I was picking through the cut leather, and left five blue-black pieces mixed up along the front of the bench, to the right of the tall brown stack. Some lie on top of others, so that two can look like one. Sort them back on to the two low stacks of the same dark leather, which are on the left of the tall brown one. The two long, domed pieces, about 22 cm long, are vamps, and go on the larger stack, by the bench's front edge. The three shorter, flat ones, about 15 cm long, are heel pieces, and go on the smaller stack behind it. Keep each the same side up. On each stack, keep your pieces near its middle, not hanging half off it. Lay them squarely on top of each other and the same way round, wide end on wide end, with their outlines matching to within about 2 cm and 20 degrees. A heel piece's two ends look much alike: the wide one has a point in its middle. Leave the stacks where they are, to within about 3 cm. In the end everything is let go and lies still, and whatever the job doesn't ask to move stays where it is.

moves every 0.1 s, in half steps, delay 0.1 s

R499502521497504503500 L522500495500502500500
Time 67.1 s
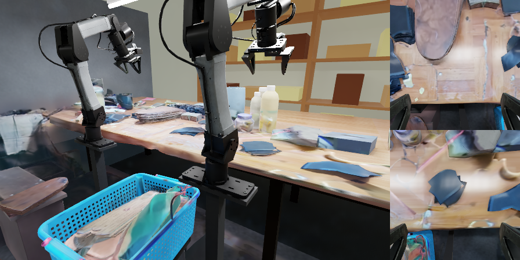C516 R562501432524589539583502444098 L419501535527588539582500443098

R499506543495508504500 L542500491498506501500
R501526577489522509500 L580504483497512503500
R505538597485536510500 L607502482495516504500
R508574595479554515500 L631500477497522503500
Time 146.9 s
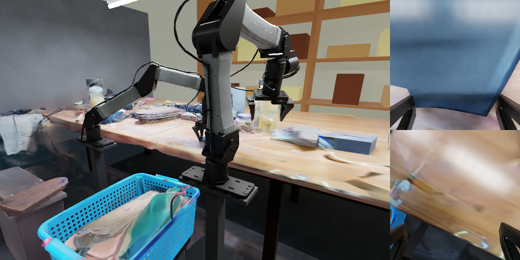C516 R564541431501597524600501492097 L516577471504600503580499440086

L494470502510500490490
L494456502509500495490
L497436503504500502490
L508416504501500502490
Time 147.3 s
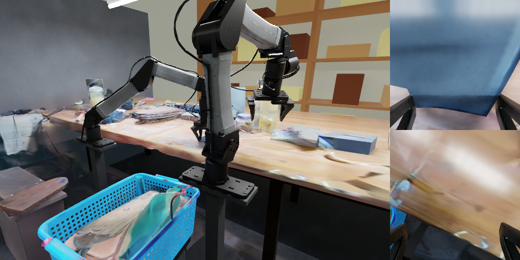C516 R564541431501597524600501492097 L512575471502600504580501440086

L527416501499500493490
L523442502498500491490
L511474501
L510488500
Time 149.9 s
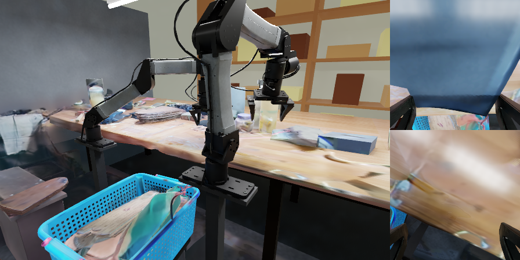C516 R564541431501597524600501492097 L509556478502600503581500442086

L398448621504494492490
L391472619503496497490
L387490614503498500490
L389496610503498500490
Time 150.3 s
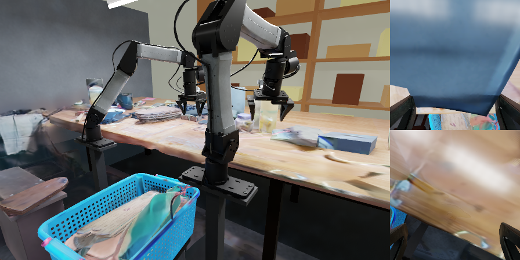C516 R564541431501597524600501492097 L492550499505600505585498448086

L390492612504498499490
L391488610505498496490
L393488609505498496490
L392490608503498497490
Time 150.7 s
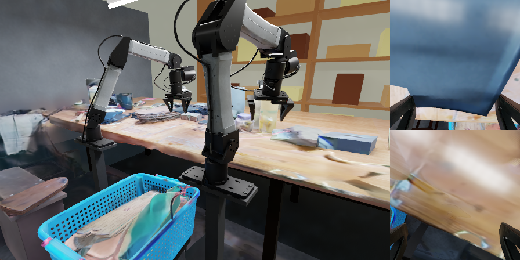C516 R564541431501597524600501492097 L474550520505600506588499453086

L393492606503498497490
L393494606506500498490
L395494605506500498490
L395492605505500496490
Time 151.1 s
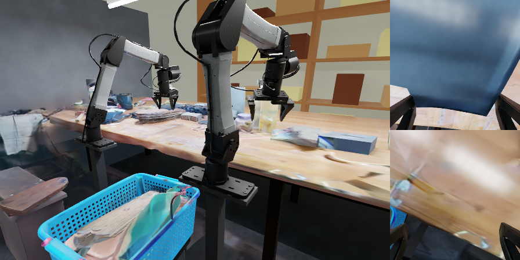C516 R564541431501597524600501492097 L456550540505600509591499459086

L396494604505500496490
L400492608505500496490
L407494613505500496490
L407502613503500497490
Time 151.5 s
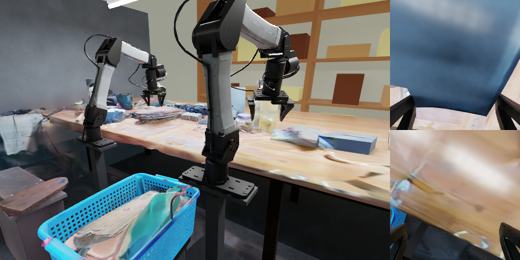C516 R564541431501597524600501492097 L435547562506599513594499466086

L403514609500500500490
L403514609498502501490
L404512610500502500490
L404510613502502499490
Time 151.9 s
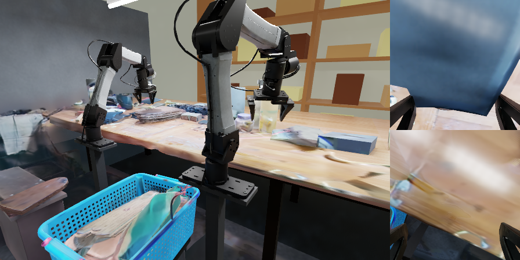C516 R564541431501597524600501492097 L420547579505599514595499469086

L407516610500500497490
L409522609
L427542591505502496490
L443560578510502497490
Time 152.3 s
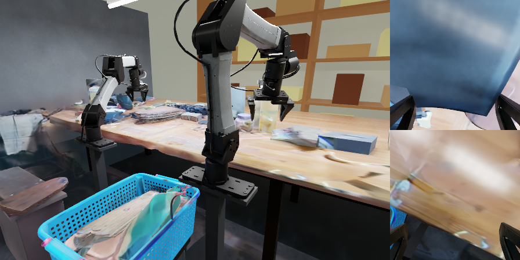C516 R564541431501597524600501492097 L403549597505599515596499472086

L469562544
L486560527500504497490
L498558504492502499490
L500556497489502499490
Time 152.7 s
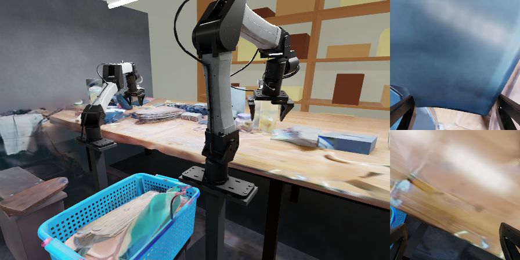C516 R564541431501597524600501492097 L399556604505598518596500472086

L500558497490500498490
L500550500493500498490
L499540496493500498490
L499528496
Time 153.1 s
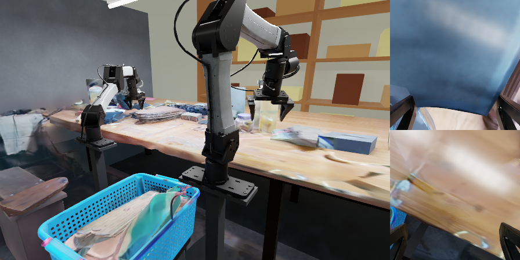C516 R564541431501597524600501492097 L399562604505599516596500471086

L501524494
L499518493
L499508496
L500502497
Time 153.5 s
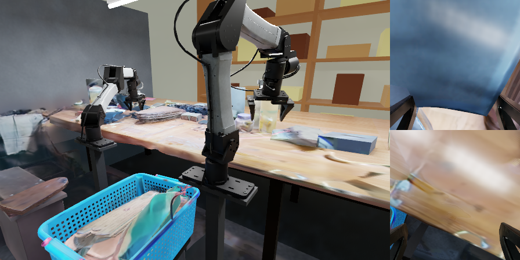C516 R564541431501597524600501492097 L399565603505599514596499471086

hold
hold
L499500498500500497514
L499500498502500499513
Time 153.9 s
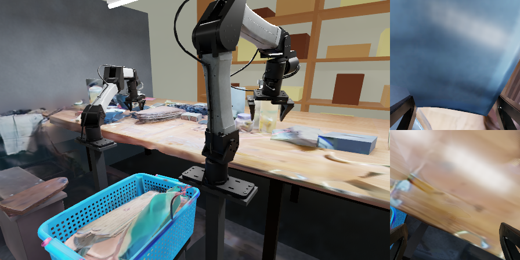C516 R564541431501597524600501492097 L399566603506599514596498471087

L499494498502500499512
L498482501
L501476504
L500480503
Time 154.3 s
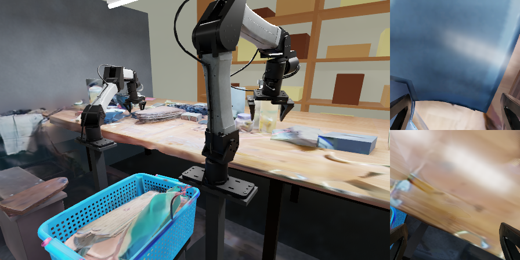C516 R564541431501597524600501492097 L399567603506599513596498471098

L500484503506500501500
L500490500
L499488498506500501500
L499484498507500499500
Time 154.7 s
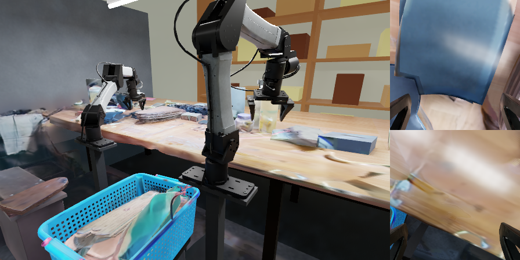C516 R564541431501597524600501492097 L399563604507598517596499471098

L499468496
L499454496498500501500
L499430498506500501500
L500424516520500499500
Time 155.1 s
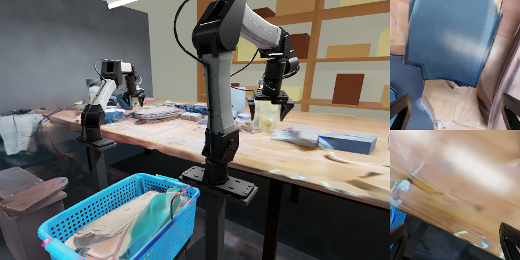C516 R564541431501597524600501492097 L399550603507597522596500471098

L495434491513500500500
L492408478511500501500
L489420465503500500500
L485446463496500501500
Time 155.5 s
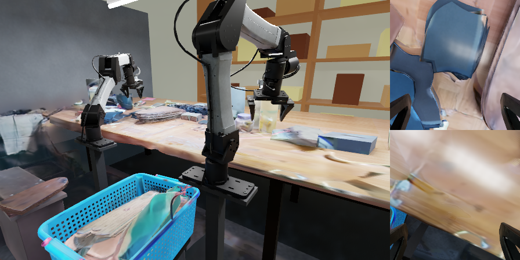C516 R564541431501597524600501492097 L398537599507596526596501471098

L489480478
L495500497
L501512504
L503514503
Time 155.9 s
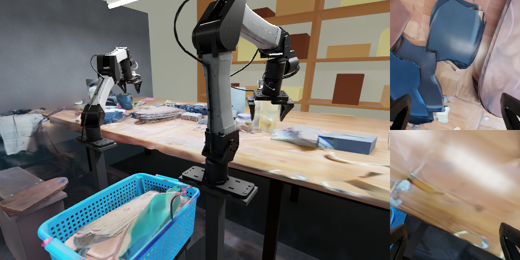C516 R564541431501597524600501492097 L396533596507597525596501471098

L503514503
L501514504
L501512504
L501518504
L503530503
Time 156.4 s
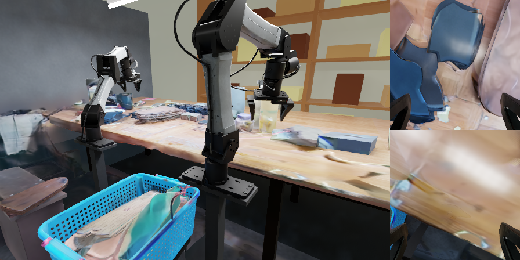C516 R564541431501597524600501492097 L396531596507596527596501471098

L501532502493500501500
L500524500
L502514499
hold
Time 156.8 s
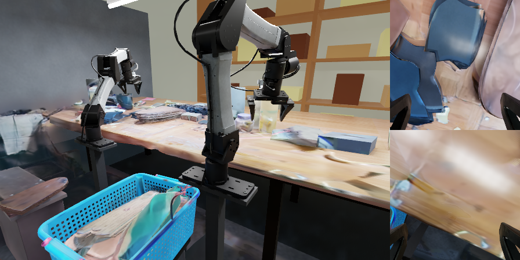C516 R564541431501597524600501492097 L396535596507597524596501471098

hold
hold
L500496500
L500494500
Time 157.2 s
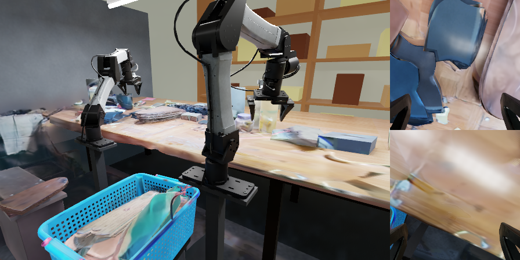C516 R564541431501597524600501492097 L396536596507597523596500471098

L500494500
L500494500
L500494500
L500494500
L497494500
L497494500
L500494500
L500494500
L500494500
L500494500
L500494500
L498494501
L498494501
hold
L499508498
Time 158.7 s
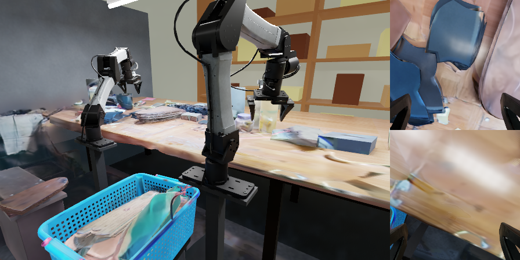C516 R564541431501597524600501492097 L396534597507596525596501471098

done
